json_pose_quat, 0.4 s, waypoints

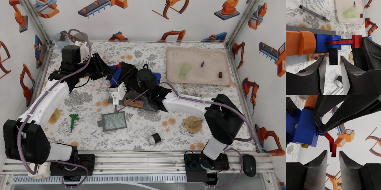R 363 77 258, 64 75 -17, 6 18 98, 22. L 353 136 237, 62 -62 -47, -15 -69 71, 26. Camera -172 7 954, 49 -2 -87, -1 -100 2
{"right": {"position": [0.363, 0.077, 0.258], "rotation": [0.247, 0.240, 0.728, 0.594], "gripper": 0.022}, "left": {"position": [0.353, 0.136, 0.237], "rotation": [0.389, 0.856, 0.063, 0.335], "gripper": 0.026}}

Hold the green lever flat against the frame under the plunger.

{"right": {"position": [0.350, 0.062, 0.259], "rotation": [0.245, 0.241, 0.730, 0.591]}, "left": {"position": [0.335, 0.148, 0.240], "rotation": [0.389, 0.862, 0.064, 0.318], "gripper": 0.030}}
